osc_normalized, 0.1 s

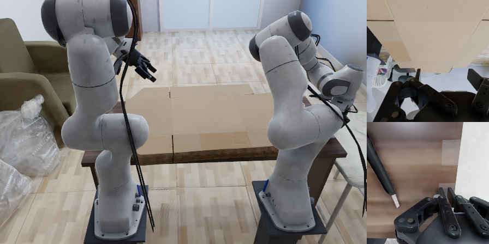R 365 -658 15, -1 0 -100, 0 -100 0, 13. L 493 176 273, 0 -70 -71, 100 1 0, 87. Camera -691 105 895, 80 -4 -60, -5 -100 0

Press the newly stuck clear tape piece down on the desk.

[0.017, 0.004, 0.064, -0.002, -0.007, -0.004, 0.72, 0.000, 0.000, 0.000, 0.000, 0.000, 0.000, -0.99]
